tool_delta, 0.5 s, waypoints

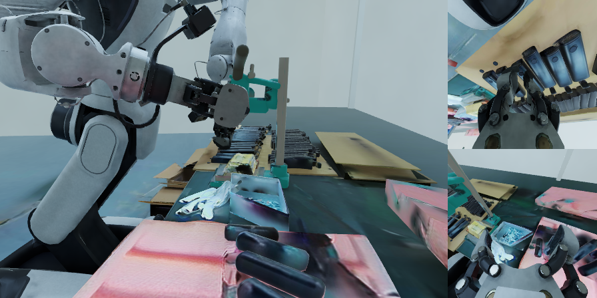R 21 53 487, 92 28 27, 28 1 -96, 120. L 4 233 960, 0 100 0, 60 0 80, 8. Camera 268, 0 25 97, 100 0 0

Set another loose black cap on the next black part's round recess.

L500499501500500500515
